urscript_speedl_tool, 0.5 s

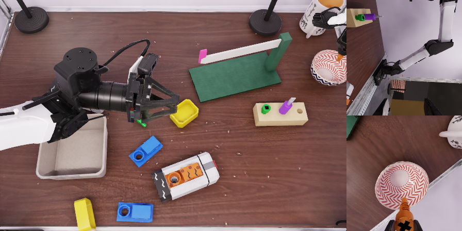R 449 569 465, 12 97 20, 57 -23 79, 21. L 0 492 260, 99 9 -8, 9 -100 -3, 40. Camera 723, 0 90 43, 100 0 0

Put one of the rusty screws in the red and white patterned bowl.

speedl(in_tool([-0.011, -0.024, 0.080, 0.05, -0.03, 0.01]), a=5) # right
rq_move(255) # right
speedl(in_tool([0.000, 0.000, 0.000, 0.00, 0.00, 0.00]), a=5) # left
rq_move(146) # left
